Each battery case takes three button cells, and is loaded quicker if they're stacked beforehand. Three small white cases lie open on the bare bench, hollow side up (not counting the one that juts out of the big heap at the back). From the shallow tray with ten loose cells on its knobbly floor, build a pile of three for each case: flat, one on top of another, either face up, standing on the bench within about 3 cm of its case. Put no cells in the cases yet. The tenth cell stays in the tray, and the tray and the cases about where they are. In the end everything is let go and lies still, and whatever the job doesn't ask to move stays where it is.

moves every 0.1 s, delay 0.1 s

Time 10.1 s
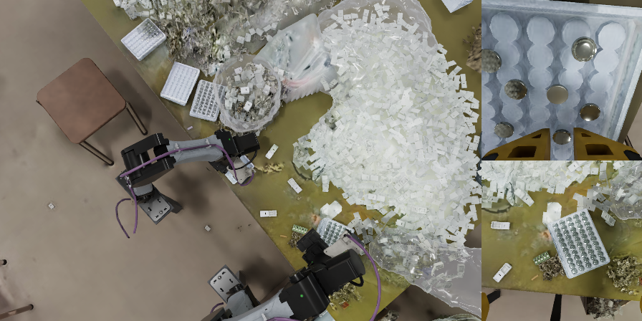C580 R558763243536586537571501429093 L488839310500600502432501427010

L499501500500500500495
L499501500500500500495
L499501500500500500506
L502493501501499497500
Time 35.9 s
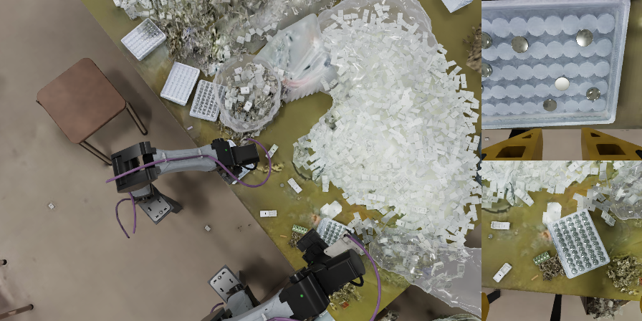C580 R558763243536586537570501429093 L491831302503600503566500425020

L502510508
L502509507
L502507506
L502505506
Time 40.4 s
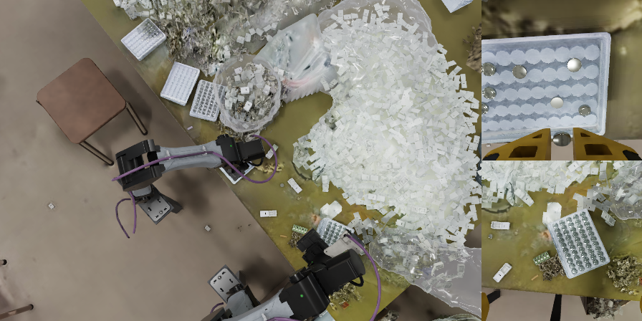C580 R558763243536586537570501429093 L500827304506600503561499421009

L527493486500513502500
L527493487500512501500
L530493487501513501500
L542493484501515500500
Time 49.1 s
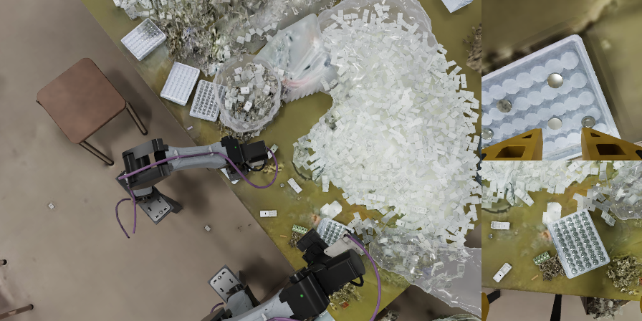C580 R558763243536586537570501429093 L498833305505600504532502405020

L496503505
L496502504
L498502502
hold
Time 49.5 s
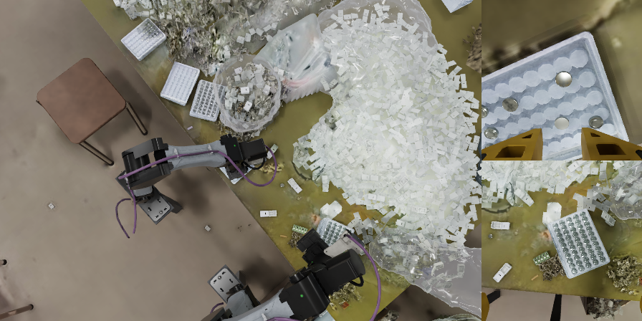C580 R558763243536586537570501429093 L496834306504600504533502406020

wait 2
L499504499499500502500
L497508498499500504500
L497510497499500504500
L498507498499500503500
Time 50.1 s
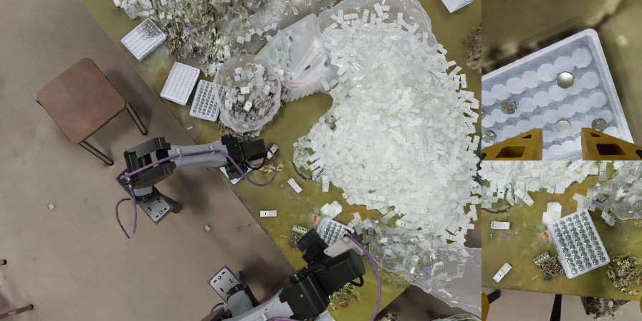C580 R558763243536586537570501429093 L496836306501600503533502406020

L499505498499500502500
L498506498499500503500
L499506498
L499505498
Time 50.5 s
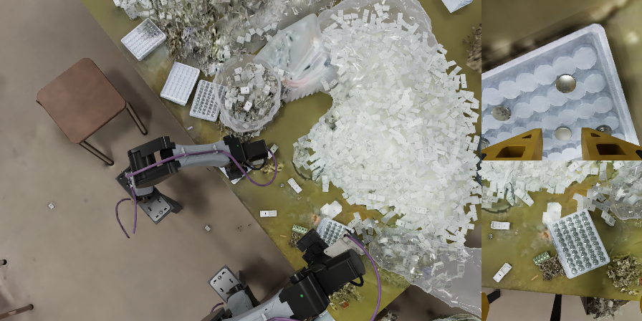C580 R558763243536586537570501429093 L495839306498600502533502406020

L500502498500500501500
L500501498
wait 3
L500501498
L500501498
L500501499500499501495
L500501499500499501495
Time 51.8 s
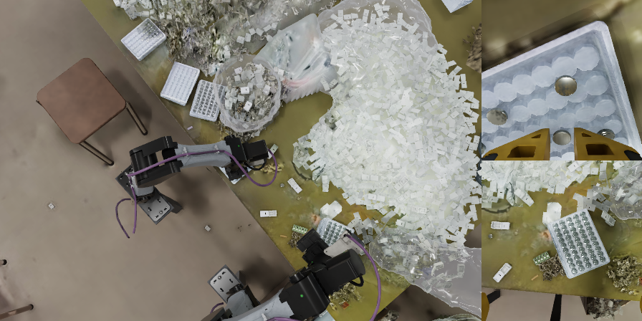C580 R558763243536586537570501429093 L495839305498600502533502406010

L499500500500499501495
L499500500500500501495
L499500500500500501506
L502492501501500498500
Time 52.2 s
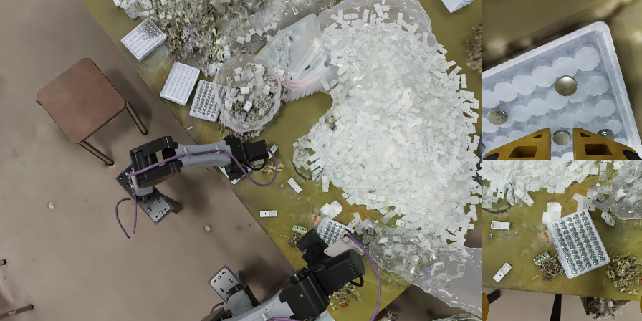C580 R558763243536586537570501429093 L495839305498600502533502406009

L505484502502500494500
L505477502502500492500
L505469502503500491500
L509462503503501491500
L513458505503502492500
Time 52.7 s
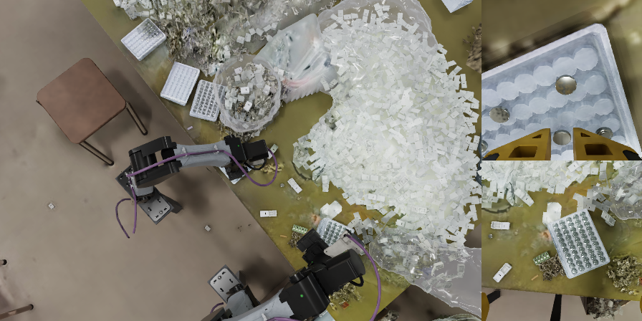C580 R558763243536586537570501429093 L496837306500600502534502406009

L524460510502504494500
L535463515502505495500
L529472513502505497500
L526488513501506500500
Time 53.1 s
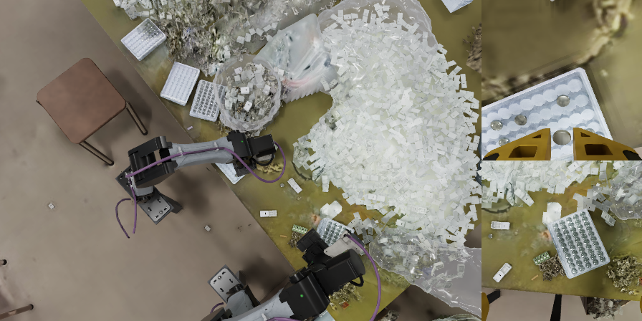C580 R558763243536586537570501429093 L507828309507600505533502405010

L520495512500506502500
L523495514501506501500
L520497514501506499500
L515498512501505499500
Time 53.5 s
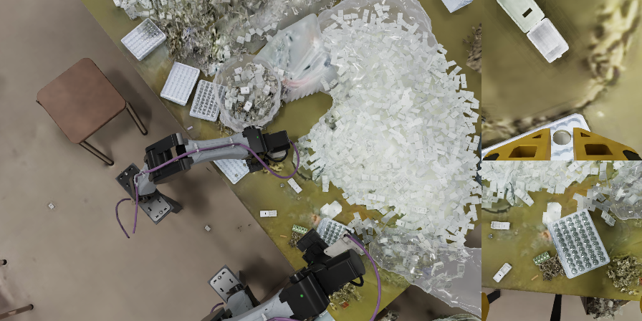C580 R558763243536586537570501429093 L515831312505600504529502404010

L511499511501505499500
L509496510501504499500
L506495508501504499500
L504495507501503499500
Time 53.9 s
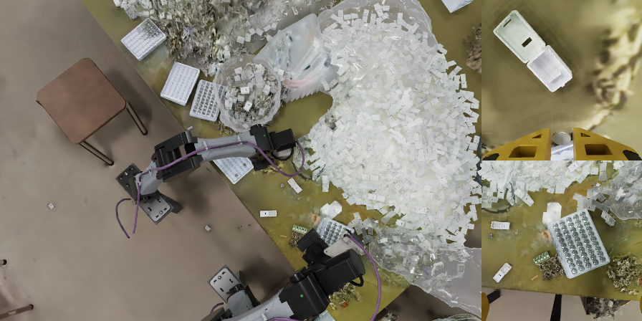C580 R558763243536586537570501429093 L517834313503600503527502404010

L502496506501503499500
L501498506
L502498506501503499500
L502499507
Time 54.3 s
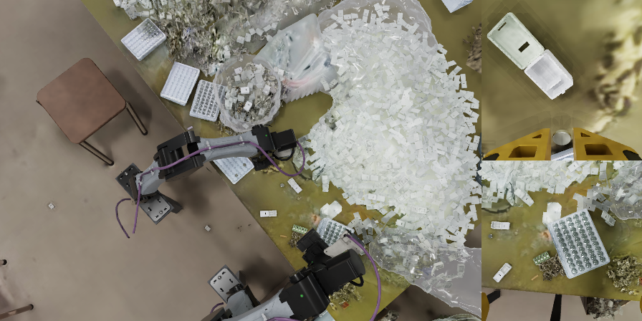C580 R558763243536586537570501429093 L517836313502600503527502404010

L502498507
L503495507501502498500
L504492507501502497500
L504492507501502497500
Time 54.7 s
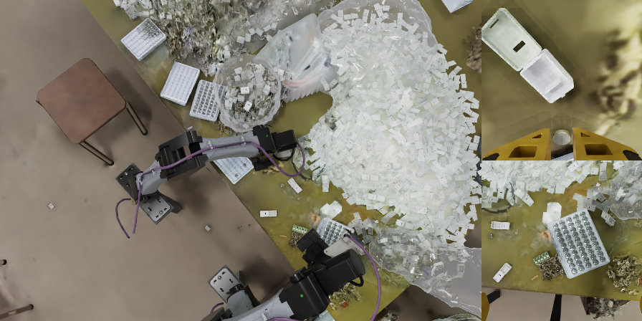C580 R558763243536586537570501429093 L516837313500600502527502404010

L504491507501502497500
L504491507501502497500
L504491506501502497500
L505491504501502497500
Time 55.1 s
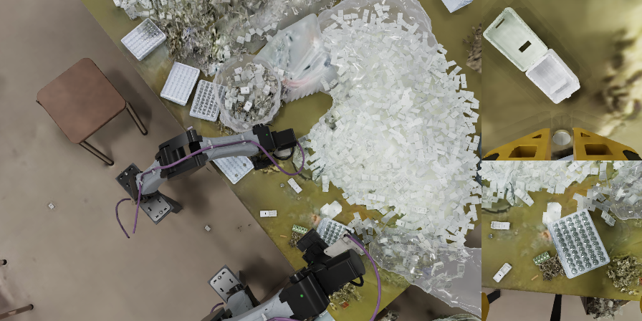C580 R558763243536586537570501429093 L516837314500600502526502403010

L504492502
L503493501
L502495500
L502495500
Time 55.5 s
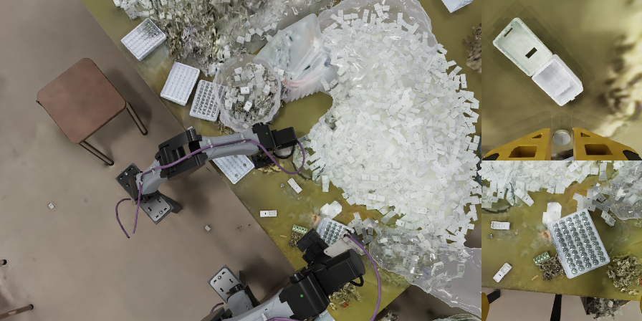C580 R558763243536586537570501429093 L517837315501600503524502403010

L502495500
L502495500
L501495500
L501495500
L501496500
L501496500
L501498500
hold
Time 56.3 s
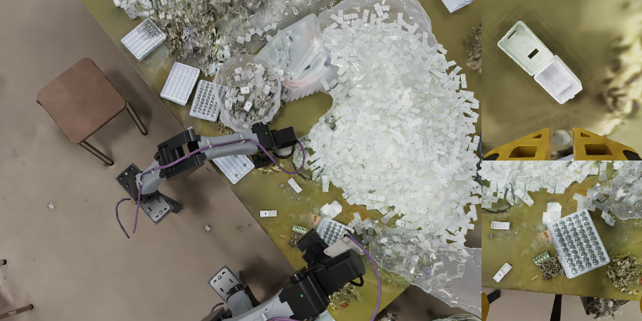C580 R558763243536586537570501429093 L517835315502600503524502403010

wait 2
L499505500500499501500
L498508500499499502500
L497511499499500503500
L497513499499500504500
L496516499499500505500
L495518499498499505500
L495520499498499506500
L494521499498500506500
L494522498498500506500
L493522498498500507500
L493522498498499507500
L493522498498499507500
L493522498498500506500
L494521498498500506500
L494519498498500506500
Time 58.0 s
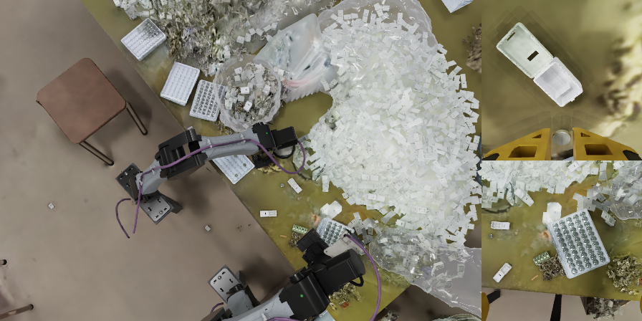C580 R558763243536586537570501429093 L517837315501600503524502403010

L496512499499500504500
L498504500
L498502500
L498502500
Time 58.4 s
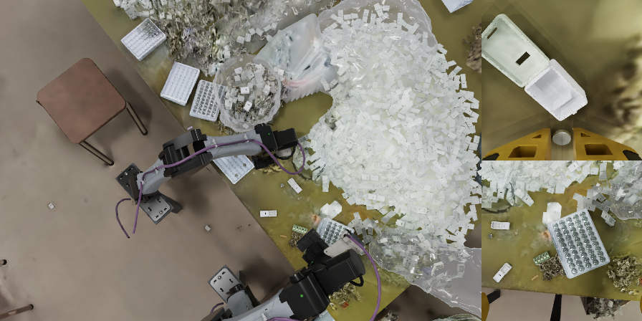C580 R558763243536586537570501429093 L516840315498600502524502403010

L498502500
L498502500
L498502500
L498502500
L498502500
L498501500
L498501500
L498501500
L498501500500500501514
L498501500500499501511
L499501499500499500506
L499501498
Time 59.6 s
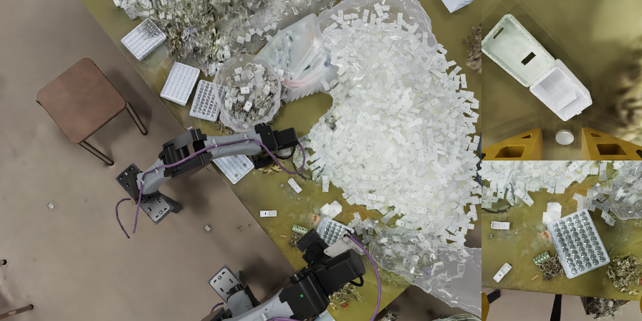C580 R558763243536586537570501429093 L516840315498600502524503403021

L499501498
L499501498
L501493499500500498500
L503485499501500496500
L503478499501500494500
L503470500502500493500
L502464499501494492500
L502459498501489492500
L494454493501483492500
L486453489500479492500
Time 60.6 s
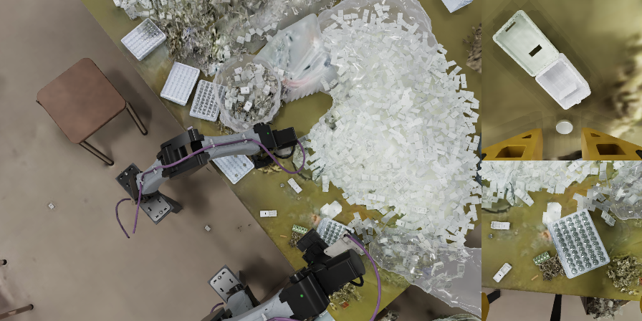C580 R558763243536586537570501429093 L516836315499600503531503405020

L478461484500477492500
L477470482500477492500
L484479484500482493500
L494487487500483491500
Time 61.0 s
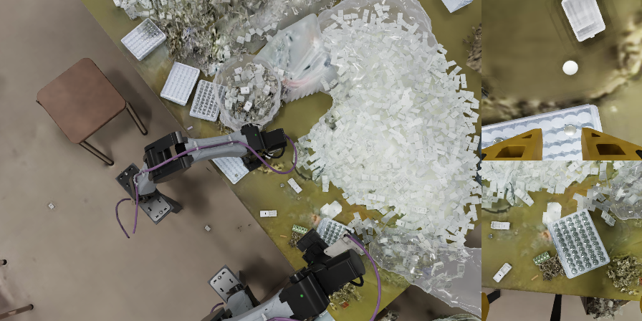C580 R558763243536586537570501429093 L506832311498600502551503414020

L503490491501485490500
L506490493502486489500
L511488496502491489500
L514487497502495489500
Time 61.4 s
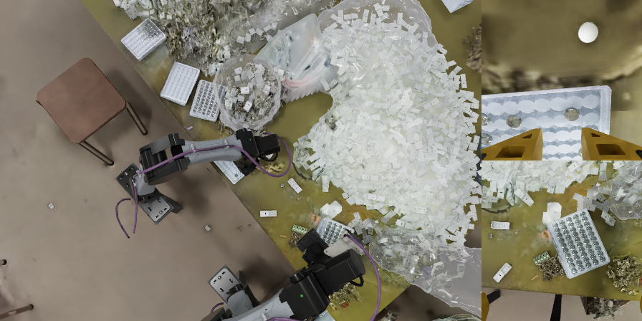C580 R558763243536586537570501429093 L502835309496600501562504422020

L515487498502498490500
L514489498502499491500
L512492497501500493500
L511494497501500494500
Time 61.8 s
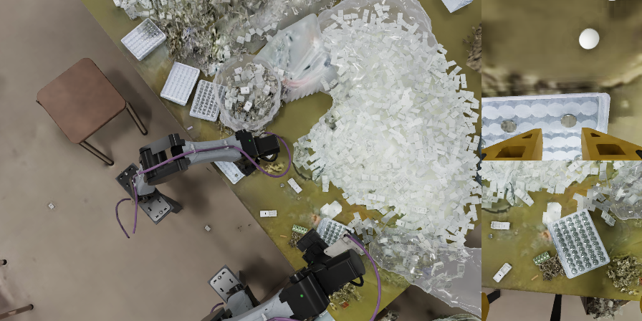C580 R558763243536586537570501429093 L503836309498600502564503423020

L510494497501500494500
L510494497501500494500
L510494497501501494500
L509494496501501495500
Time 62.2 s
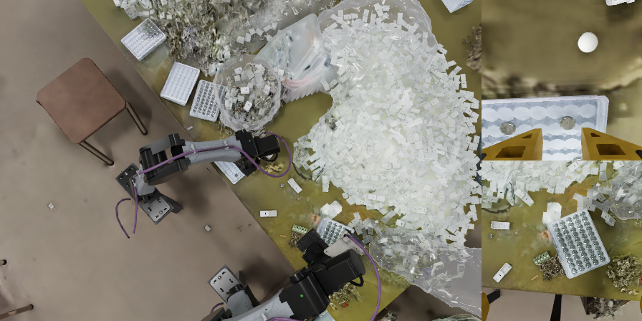C580 R558763243536586537570501429093 L504836309498600502564503423020

L509494496501501495500
L508494497501501495500
L506494499500500496500
L504493500500500497500
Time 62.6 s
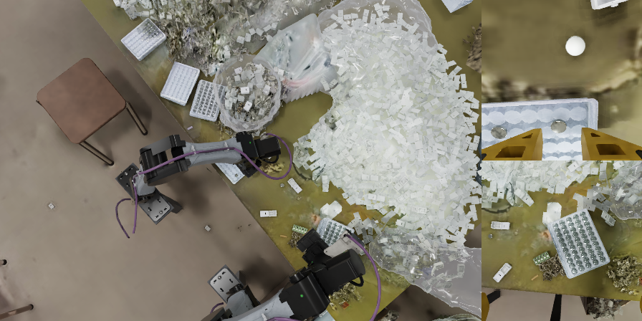C580 R558763243536586537570501429093 L505836308500600503563502423020

L503493500
L503493500
L503493500
L502494501
L502496501
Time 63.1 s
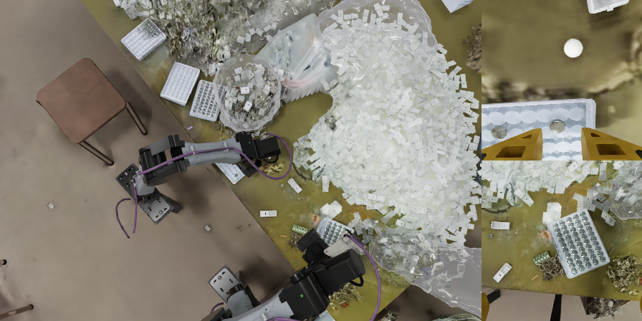C580 R558763243536586537570501429093 L505835308501600503563501423020

L501498500
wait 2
L498503500500500501500
L496507499499500502500
L495509499499500503500
L494511499499500504500
L493514498499500505500
L492517498498500506500
L492518498498500506500
L491519498498500506500
L491520498498500507500
L491520498498500507500
L491520498498500506500
L491519498498500506500
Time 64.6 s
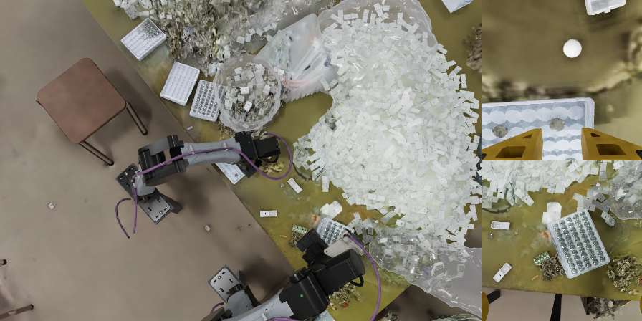C580 R558763243536586537570501429093 L505835308502600503563501423020

L491519498498500506500
L492516498498500506500
L495510499499500504500
L498503499
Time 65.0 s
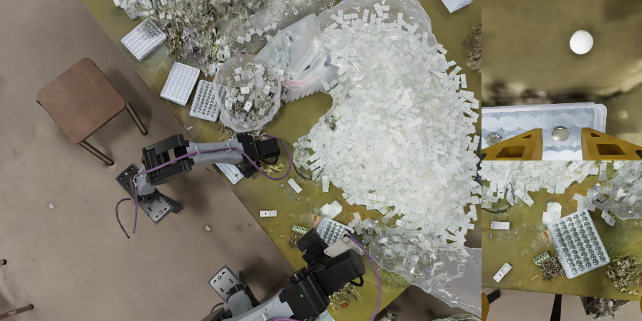C580 R558763243536586537570501429093 L504839308497600502563503423020

L499501500
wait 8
L499501500500500500495
L499501500500500500495
L499501500500500500492
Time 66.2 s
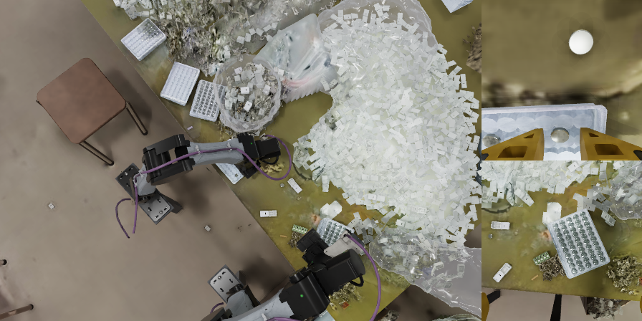C580 R558763243536586537570501429093 L504839307497600501563503423016

L499501500500500500493
L498501500500500500494
L498501500500500501495
L498501500500500501495
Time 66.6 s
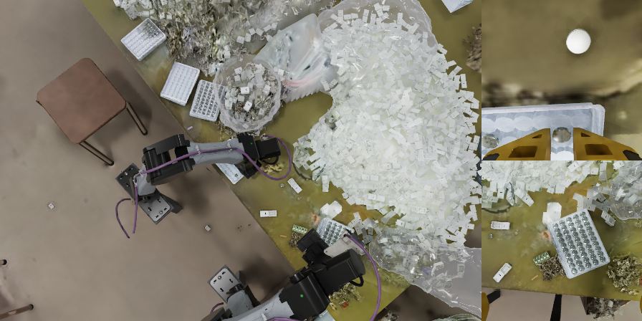C580 R558763243536586537570501429093 L504839307497600501563502423009

L499501500500500500495
L498501500500500500495
L501493501501500498506
L504485501502500495500
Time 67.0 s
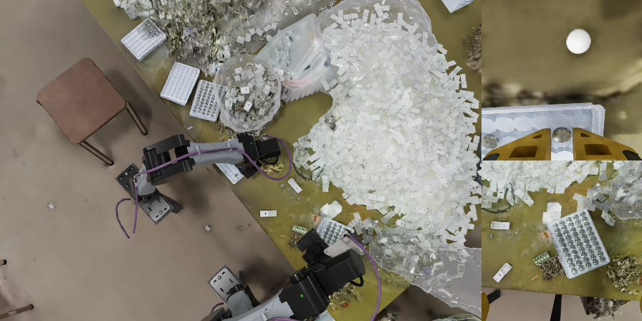C580 R558763243536586537570501429093 L504839307497600501563502423009

L504477501502500493500
L504470502503500492500
L505464502503505492500
L509459503503511493500
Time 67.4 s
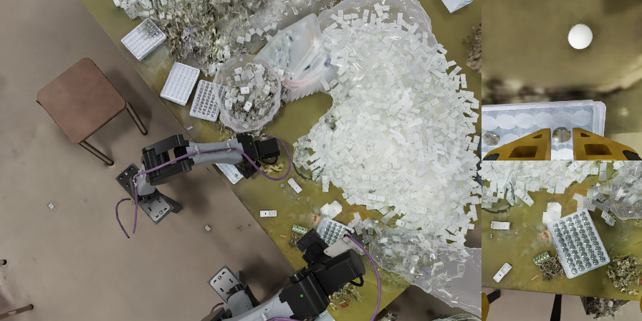C580 R558763243536586537570501429093 L503839307498600501563502423009

L517457506503517494500
L527455510503522495500
L534464514503524495500
L530480514502524498500
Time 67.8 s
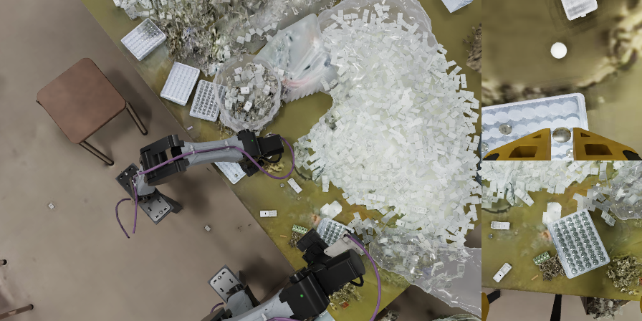C580 R558763243536586537570501429093 L511829309504600503550501413009

L517493510501520501500
L509498511501518502500
L507496512502517500500
L509493513502515498500
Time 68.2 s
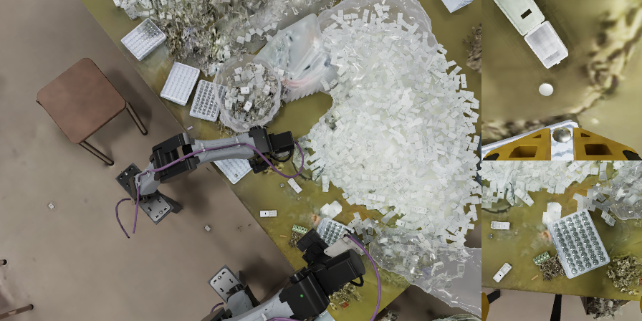C580 R558763243536586537570501429093 L514832311500600502533502406009

L508494511502510498500
L508494510501506498500
L507494509501504498500
L507494508501502498500
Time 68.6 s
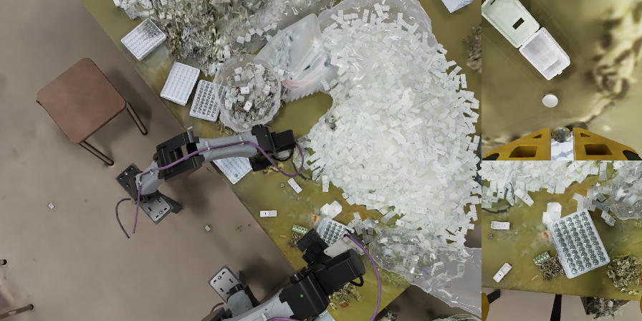C580 R558763243536586537570501429093 L514835312497600501526502403009

L507494507501502498500
L508494507501501497500
L509492507502501497500
L509489507502501496500
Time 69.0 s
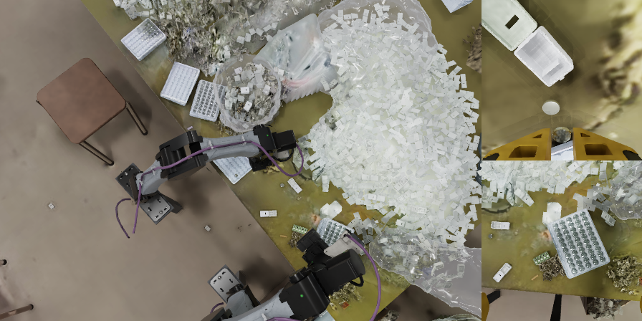C580 R558763243536586537570501429093 L514837312495600500526502403009

L510487508502501495500
L510486508502501495500
L510486508502501495500
L510486508502501495500
L508488507502501496500
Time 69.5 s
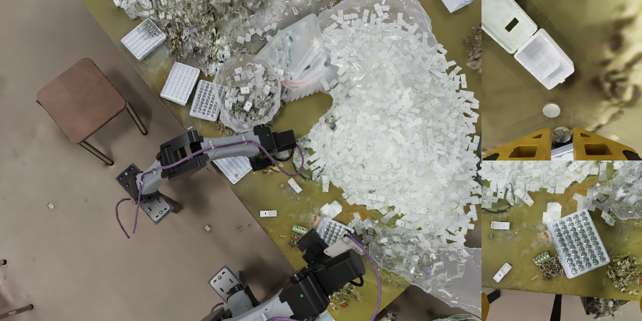C580 R558763243536586537570501429093 L515837313496600501525502403009

L505491504501500497500
L502493502
L501494501
L501494501
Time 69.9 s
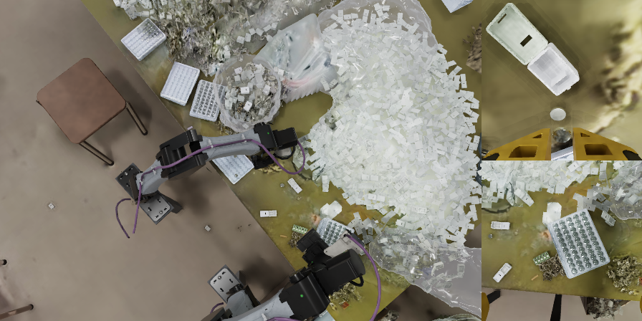C580 R558763243536586537570501429093 L516836314498600501525502403009

L501494501
L501495501
L501495500
L500495500
L500495500
L500496500
L500497500
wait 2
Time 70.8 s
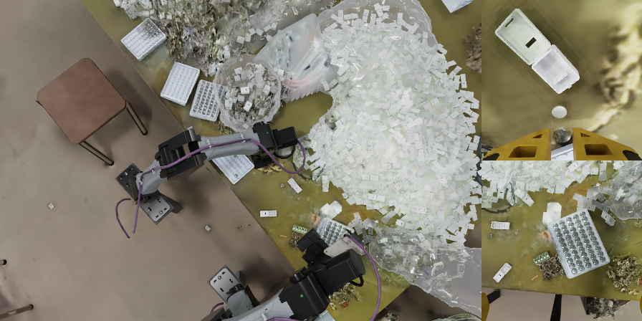C580 R558763243536586537570501429093 L516834314499600502525502403009

hold
L498504500
L497507501
L497510501500500501500
L497513501
L498515500
L498517500500501502500
L499517500
L500518500
L500518500
L500518500
L500518501
L499518500
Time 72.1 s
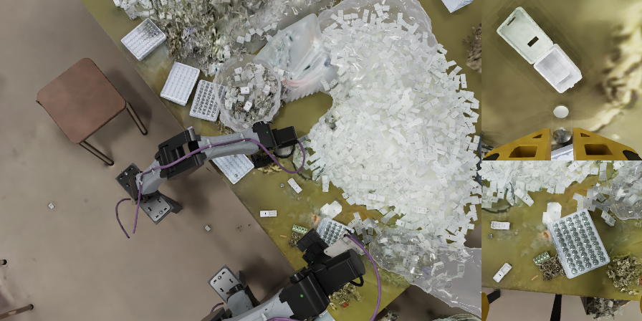C580 R558763243536586537570501429093 L516835314499600502525502403009

L498518500
L497516499499500503500
L497512500
L499505500
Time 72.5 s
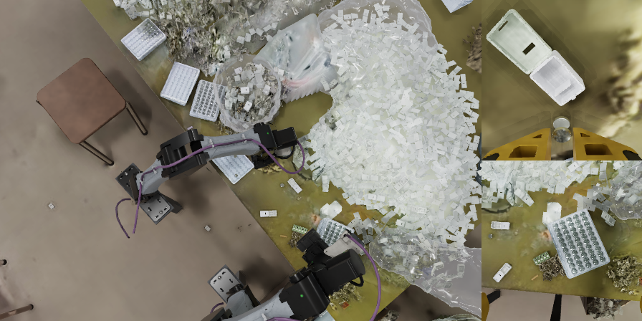C580 R558763243536586537570501429093 L516838314498600502525502403009

hold
hold
hold
L500499500500500500514
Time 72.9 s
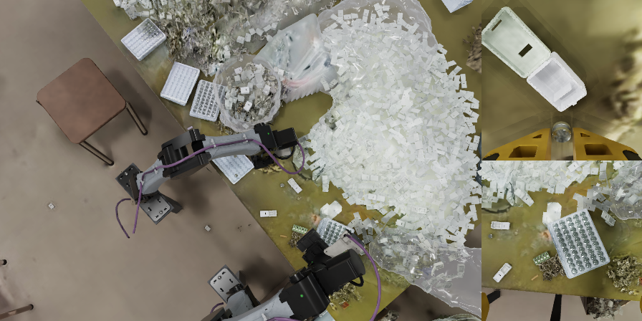C580 R558763243536586537570501429093 L516839314498600501525502403009

L499499500500500500509
L499499500500500500505
hold
hold
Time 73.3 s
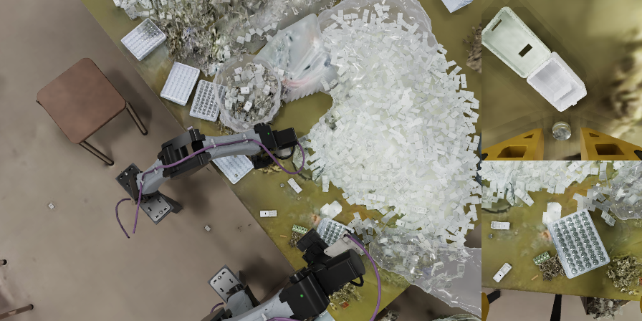C580 R558763243536586537570501429093 L516839314498600501525502403019

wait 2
L502491501501500498500
L504483501502500496500
L504476501502500494500
L504468501503500493500
L498461502504505493500
L491458503504511493500
L475464504505516495500
